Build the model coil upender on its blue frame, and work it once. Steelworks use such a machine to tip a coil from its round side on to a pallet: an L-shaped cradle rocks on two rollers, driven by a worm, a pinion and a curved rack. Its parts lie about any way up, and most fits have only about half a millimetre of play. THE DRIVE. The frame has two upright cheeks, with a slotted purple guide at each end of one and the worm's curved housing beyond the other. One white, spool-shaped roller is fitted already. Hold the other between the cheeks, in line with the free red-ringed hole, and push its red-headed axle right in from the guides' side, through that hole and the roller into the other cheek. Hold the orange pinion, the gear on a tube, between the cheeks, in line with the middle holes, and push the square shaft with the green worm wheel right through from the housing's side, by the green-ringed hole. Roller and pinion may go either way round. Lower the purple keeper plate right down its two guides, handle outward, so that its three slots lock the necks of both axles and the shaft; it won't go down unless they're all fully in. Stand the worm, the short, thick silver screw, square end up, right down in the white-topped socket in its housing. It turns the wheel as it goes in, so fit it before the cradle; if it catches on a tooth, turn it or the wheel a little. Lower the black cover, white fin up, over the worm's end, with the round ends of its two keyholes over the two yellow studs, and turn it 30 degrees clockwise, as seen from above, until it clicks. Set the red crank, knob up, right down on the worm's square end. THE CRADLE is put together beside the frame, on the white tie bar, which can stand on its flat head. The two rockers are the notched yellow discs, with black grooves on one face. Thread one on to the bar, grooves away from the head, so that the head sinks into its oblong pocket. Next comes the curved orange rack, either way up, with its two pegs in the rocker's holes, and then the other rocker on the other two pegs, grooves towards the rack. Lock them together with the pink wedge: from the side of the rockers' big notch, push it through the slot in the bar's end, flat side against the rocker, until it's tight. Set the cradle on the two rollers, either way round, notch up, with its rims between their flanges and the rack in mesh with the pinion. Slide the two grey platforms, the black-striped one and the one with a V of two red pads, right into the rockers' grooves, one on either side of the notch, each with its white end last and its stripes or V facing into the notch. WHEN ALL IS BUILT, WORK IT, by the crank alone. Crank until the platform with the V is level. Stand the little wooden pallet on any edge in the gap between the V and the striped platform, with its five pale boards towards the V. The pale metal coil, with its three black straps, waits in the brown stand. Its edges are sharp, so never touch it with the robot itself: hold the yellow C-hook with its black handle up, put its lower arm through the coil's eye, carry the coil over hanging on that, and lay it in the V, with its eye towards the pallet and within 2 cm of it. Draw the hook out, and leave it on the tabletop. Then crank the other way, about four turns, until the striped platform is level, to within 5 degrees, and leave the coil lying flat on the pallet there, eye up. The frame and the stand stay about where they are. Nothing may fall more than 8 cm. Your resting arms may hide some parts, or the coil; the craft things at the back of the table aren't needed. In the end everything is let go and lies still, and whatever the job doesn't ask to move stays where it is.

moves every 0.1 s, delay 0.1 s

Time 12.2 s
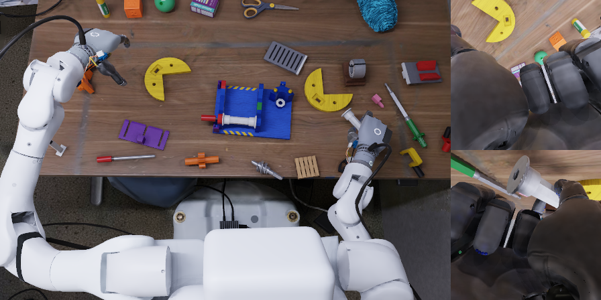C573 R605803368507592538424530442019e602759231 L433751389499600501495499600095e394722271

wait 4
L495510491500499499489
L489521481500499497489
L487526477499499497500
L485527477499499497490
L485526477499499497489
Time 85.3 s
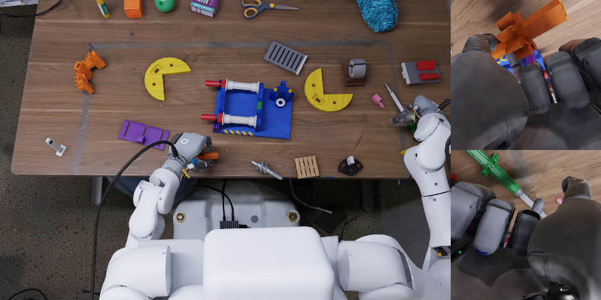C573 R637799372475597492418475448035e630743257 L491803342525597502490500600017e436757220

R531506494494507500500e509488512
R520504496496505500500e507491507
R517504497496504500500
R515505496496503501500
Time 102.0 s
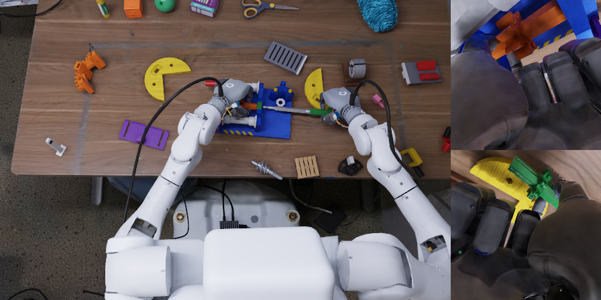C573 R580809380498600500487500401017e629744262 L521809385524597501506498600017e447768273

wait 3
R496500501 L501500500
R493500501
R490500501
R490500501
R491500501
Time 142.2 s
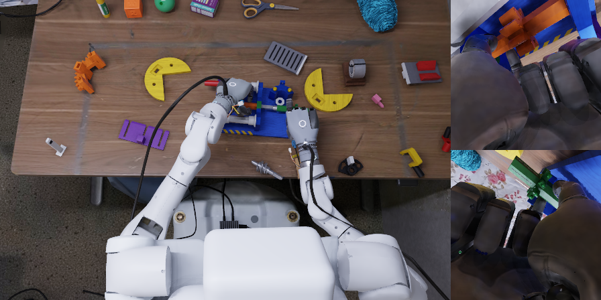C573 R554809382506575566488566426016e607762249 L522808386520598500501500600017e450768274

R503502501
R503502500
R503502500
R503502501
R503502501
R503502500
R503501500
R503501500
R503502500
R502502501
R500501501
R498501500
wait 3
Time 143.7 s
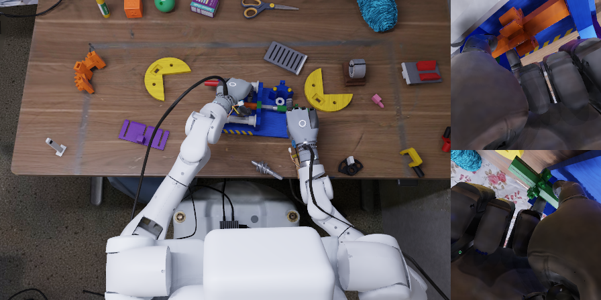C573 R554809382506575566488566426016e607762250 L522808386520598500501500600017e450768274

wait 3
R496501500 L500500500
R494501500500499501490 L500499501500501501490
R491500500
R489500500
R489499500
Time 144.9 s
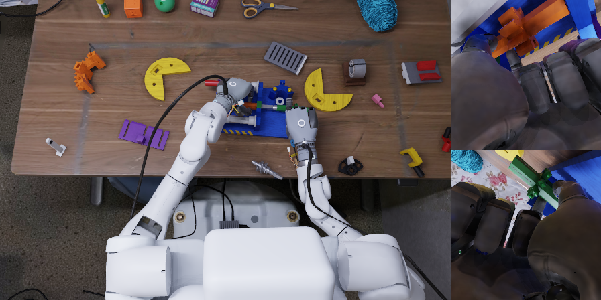C573 R554810383507575566487566426016e606763250 L522808385519598499502500600017e450768275

R489499498
R489499498
R489499498
R489499498
R489499498
R489499498
R489499498
R489499498
R492499498499499500490 L500500502500500499490
R494499497499501499490 L500501504500501498490
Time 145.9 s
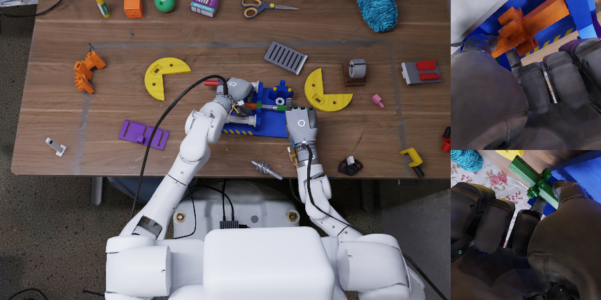C573 R554810383508574566488567427016e605763250 L522808385519598499502500600017e450768275

R493499497 L500501504
R493500498 L500501503
R493500499 L500501502
R493500499 L499501501
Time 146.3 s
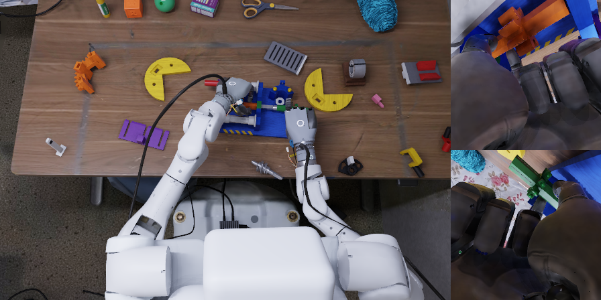C573 R554810383510575566487567427016e605763250 L522809386521598499503501600017e449768275

R494500499 L499500500
R494500499
R493500499 L500499501
R494500499 L500498501
R494500499 L500499502
R494500499 L500499503
R494500498 L500499503
R494500498 L500500502
R494500499
R494500499
R494500499
R494500499
R494500499
R494500498
R494500498
R494500499
R494500499
R494500499
R494500498
R494500498
R494500499
R497500498
R500500498
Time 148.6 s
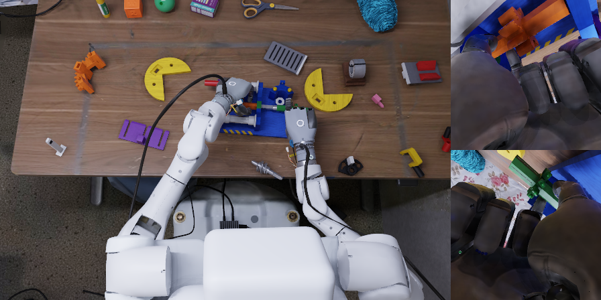C573 R554810383510575566487566426016e605763250 L522808386521598499503501600017e449768275

R501500498
R504500498
R507500498
R508500498
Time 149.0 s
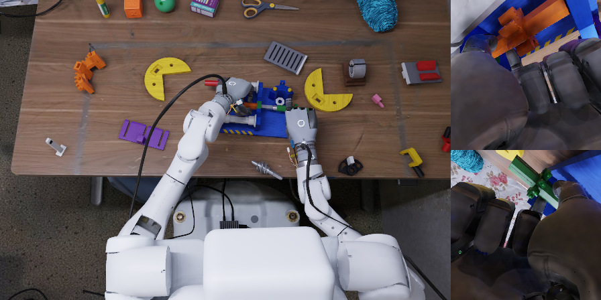C573 R554810382508575566487566426016e606763250 L522808386521598499503501600017e449768275

R507500499
R507500499
R507500499
R507500499
R507500500
R507500500
R507501500
R507501500
R507500500
R507500500
R507501500
R507501500
R507500500
R507500500 L500500501501500500523
R507501500 L499500501501500500523
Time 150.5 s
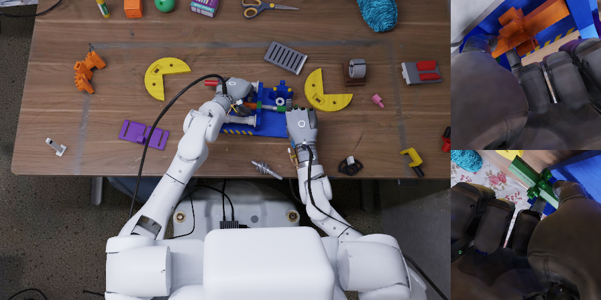C573 R554809382507575566488566426016e606762249 L522809386521598499503500600017e450768275

R507501500 L500499501501500500516
R507500500 L499498501
R507500500 L499498501
R507500500 L499498501
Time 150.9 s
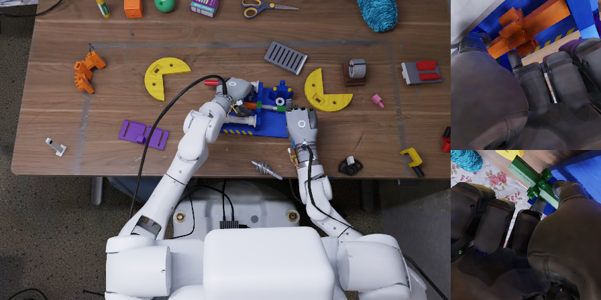C573 R554809382507575566488566426016e606762249 L522809386521598499503500600031e449768275

R506500500 L499498501
R506500500 L499498501
R504500500
R504500500
R504500500
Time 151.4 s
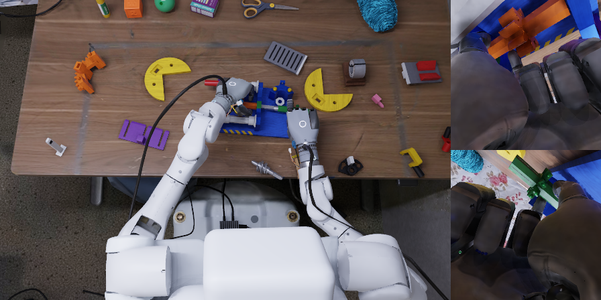C573 R555810382508575566488566426016e607762249 L522809386521598500503500600031e449768275

R502500501
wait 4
R500499501
R499498501500499499490
R498497501499498499490
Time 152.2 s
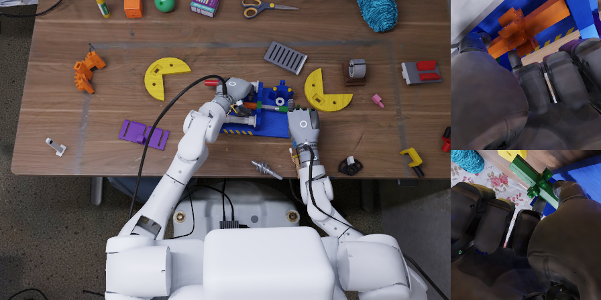C573 R556810382508575566488566426016e607762249 L522809386521598500503500600031e449768275

R496497501
R493497501
R490498501
R490498501
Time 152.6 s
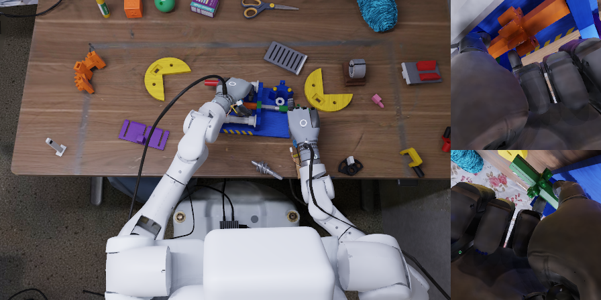C573 R556810382509576565489565425016e607762250 L522809386521598500503500600031e449768275

R489497500
R487497500
R488497500
R491497500
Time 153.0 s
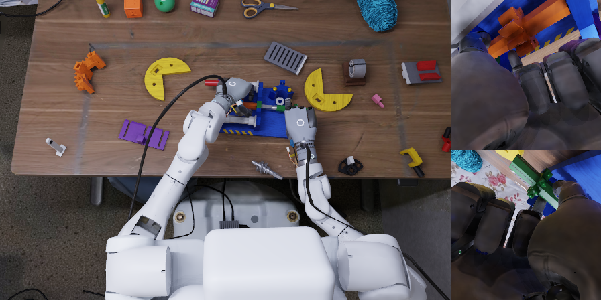C573 R554810382509576565489565425016e606762250 L522809386521598500503500600031e449768275

R493498500
R493498500
R494497500
R494497500
R494497500
R494497500
R494497500
R494497500
R495498499
R497498500
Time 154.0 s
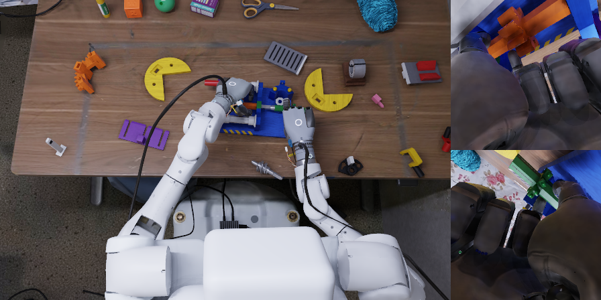C573 R552810382509576565489565425016e606763250 L522809386521598500503500600031e449768275

R498498500
R498498500
R498498500
R498498500
R498498500
R498499500
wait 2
R497499500
R495499501501500499490
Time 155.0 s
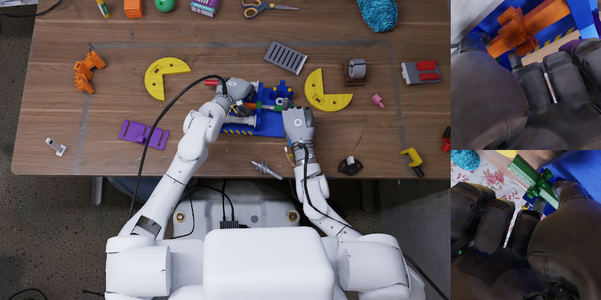C573 R552809382508576565489565425016e606763250 L522809386521598500503500600031e449768275

R494500501
R496501501
R497501501
R497501501
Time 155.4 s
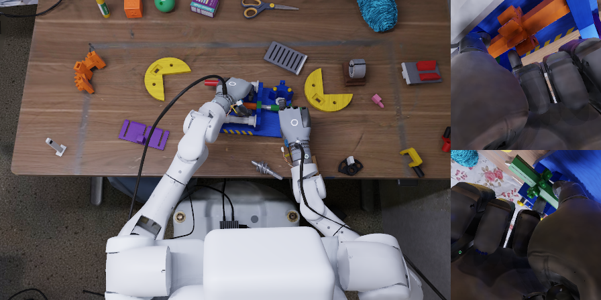C573 R549809382508575566490566426016e604763251 L522809386521598500503500600031e449768275

R497501501
R497501501
R496501501
R496501501
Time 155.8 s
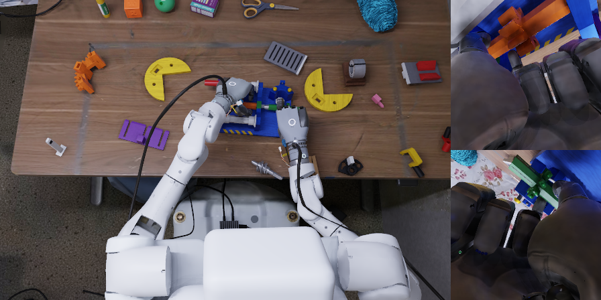C573 R547809383508575566490566426016e603764251 L522809386521598500503500600031e449768275

R498502501
R500502500
hold
R502501500
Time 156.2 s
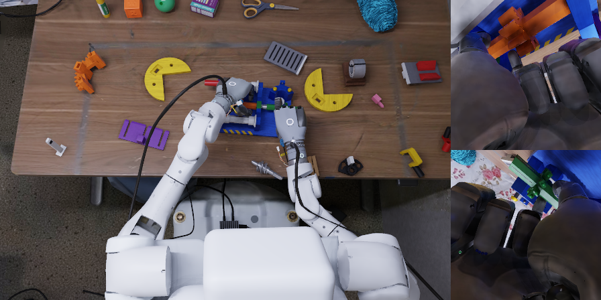C573 R546809383508575566490566426016e602764252 L522809386521598500503500600031e449768275

R502501500
R502501500
R502501500
R502501500
R502501500
R502501500
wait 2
R500501500
R498501500499501501490
R497501500
R496500501
R494500501
R493499501
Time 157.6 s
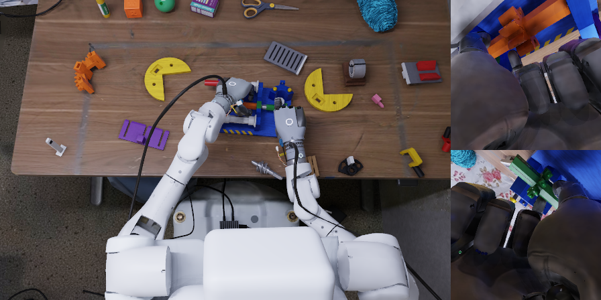C573 R546809383509576565489565425016e601765252 L522809386521598500503500600031e449768275

R492499501
R492499501
R492499501
R492499501
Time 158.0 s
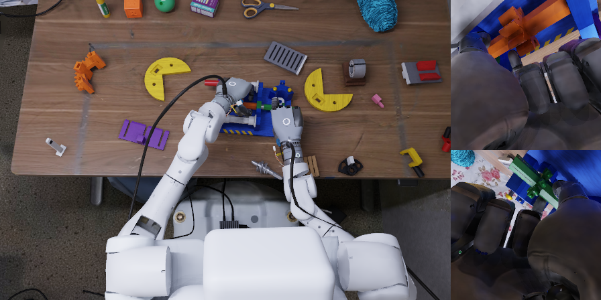C573 R544809383509576565489565425016e600765252 L522809386521598500503500600031e449768275

R493500501
R494500501
R496500500
R497500500
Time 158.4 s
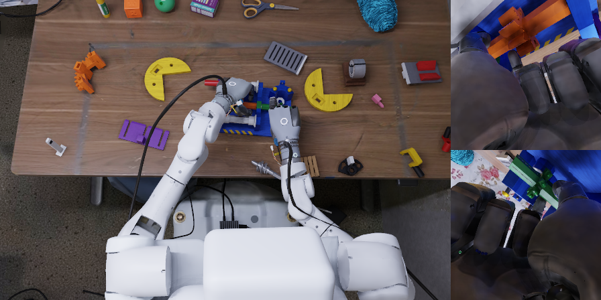C573 R542809383509575565489566425016e599766253 L522809386521598500503500600031e449768275

R497500500
R497500500
R498500500
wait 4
R499500500500499501514 L499492501
R499500500500499501507 L498484501
R499500500500499500518 L497471502
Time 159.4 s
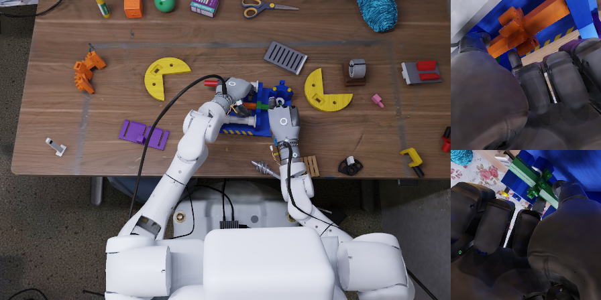C573 R541809383508576565489566425016e599766253 L522808386520598499503500600032e449768275

R501500500500500499513 L497465502
R502500501500500499506 L497468505
R502499501 L498482506
R502499501 L499493504
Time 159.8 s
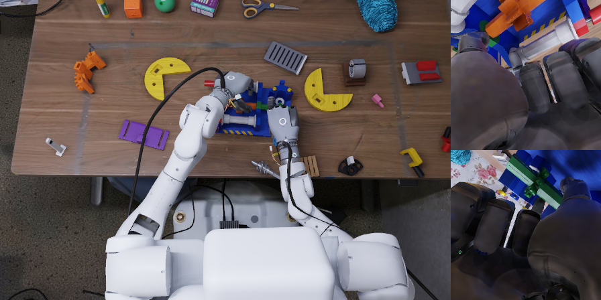C573 R541809383507576565489565425031e599766253 L521797385521598499504500600034e449767276

R502493498 L499497503
R501486495 L500497503
R501482493 L500498503
R502484493 L500498503
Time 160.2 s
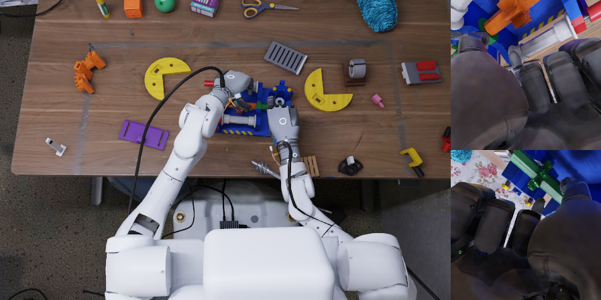C573 R540807382507576565490565425031e600765252 L520797385521598499503500600034e448767276

R502487495 L500498503
R503489496 L500498503
R503490497 L500498503
R503492498 L500498503
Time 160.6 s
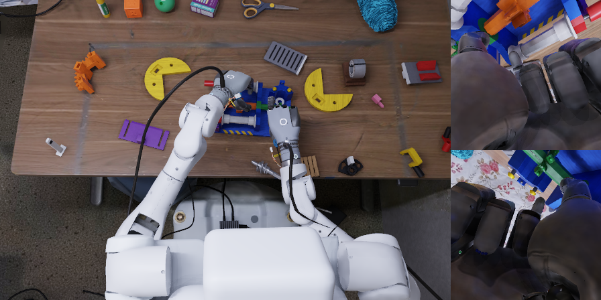C573 R540802380507576565490565425031e602764250 L520797385521598499503500600034e448767276

R504492498 L500499502
R504492498
R504492499
R504495500
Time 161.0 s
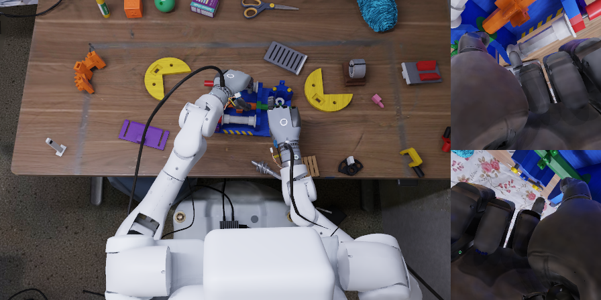C573 R540799378507576565490565425031e603764249 L520796386521598500503500600034e448767277

R504498501
R504499501
R504499501
R504499501
R504499501
R504499501
R503499501
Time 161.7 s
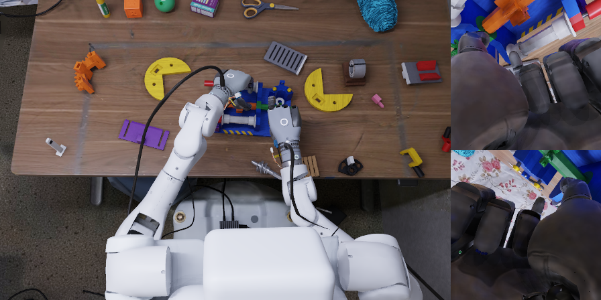C573 R540798378507576565490565425031e603764249 L520796386521598500503500600034e449767277

R502500500
hold
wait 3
L488490495505505504500
L477481491510510507500
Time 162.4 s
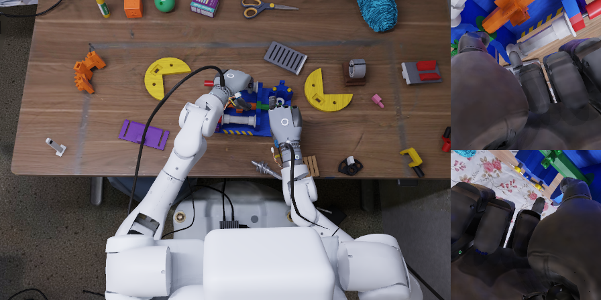C573 R540798378508576565490565425031e603764249 L520796386520598501505498600034e447767276

L471480489512511508500
L471483488512512508500
L472487487511512509500
L470490488512511509500
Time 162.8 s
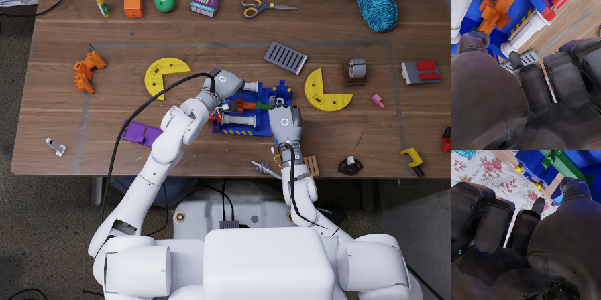C573 R540798378508576565490565425031e603764249 L511789382511599513520485597034e435764273

L471493487512512508500
L470497486511512509500
L470499487511512509500
L471500486512512509500
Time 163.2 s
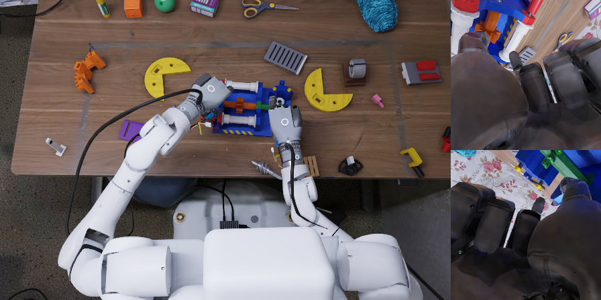C573 R540798378508576565490565425031e603764249 L500785377502596529538473588034e420758267

L470503486511511509500
L470505485511512509500
L470506486511512509500
L470508486511511509500
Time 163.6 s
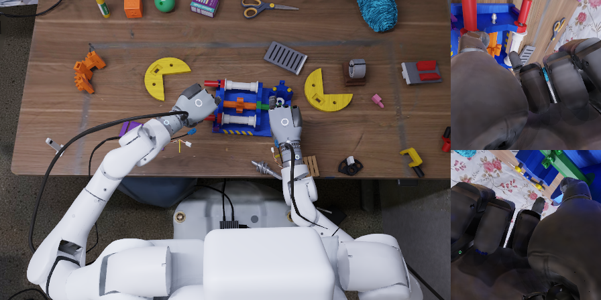C573 R540798378508576565490565425031e603764249 L489784373497589546557464574034e408748259

L470509486510511509500
L470510485510511509500e481470483
L470509486510511509500
L470510485510511509500
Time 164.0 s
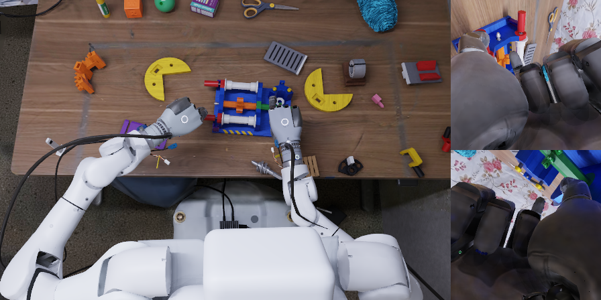C573 R540798378508576565490565425031e603764249 L477785367496578563575461554034e400736251

L470510485510512509500
L470511485510511508500
L470511487511511508500
L470512486510511508500
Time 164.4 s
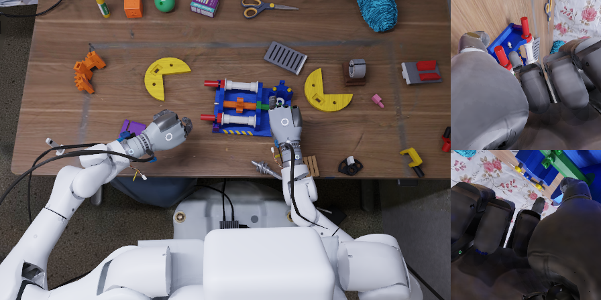C573 R540798378508576565490565425031e603764249 L467787363498567574586463535035e397728245

L471513486510511508500
L471514487510511508500
L471517487510511508500
L471518488511510508500
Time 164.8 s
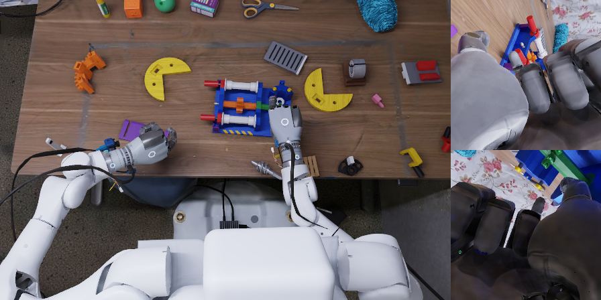C573 R540798378508576565490565425031e603764249 L455792357506552585595472511035e396725240

L471520487511510508500
L472524485510511508500e497493506
L473526487509510507500e495493513
L477527487508509507500
